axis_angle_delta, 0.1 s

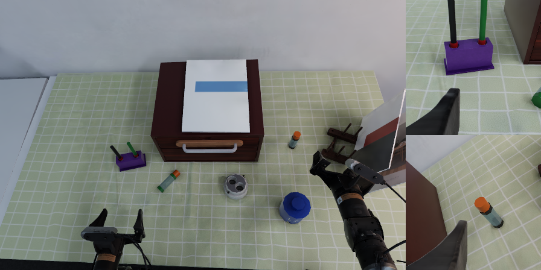R 318 -289 209, 88 0 -48, -26 -85 -46, 99. L 168 300 146, 95 3 -30, 3 -100 0, 100. Camera 3 -11 945, 47 10 -88, 7 -99 -8

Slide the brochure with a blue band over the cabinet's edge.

right position: 1.2 2.7 0.8; rotation: 0.80 0.59 0.05 7.8; gripper: 10.0
left position: 0.0 0.0 0.0; rotation: -0.82 -0.56 -0.13 0.1
